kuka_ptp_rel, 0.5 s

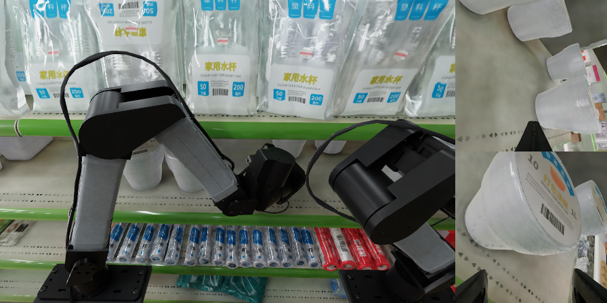R joints -79 43 26 -43 -59 -114, 171 -439 138, 89 -9 -45, 32 -57 76, 62. L joints -72 112 51 45 -28 -75, 235 -144 108, 72 -65 -25, -9 -45 89, 0. Camera -251 32 512, 82 2 -57, 2 -100 0

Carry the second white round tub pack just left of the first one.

R: PTP_REL {A1 7.13, A2 -8.67, A3 -1.23, A4 0.24, A5 1.94, A6 0.19}
R: GRIP(62.4)
L: PTP_REL {A1 0.50, A2 -12.28, A3 -9.65, A4 -7.47, A5 -0.52, A6 -4.72}
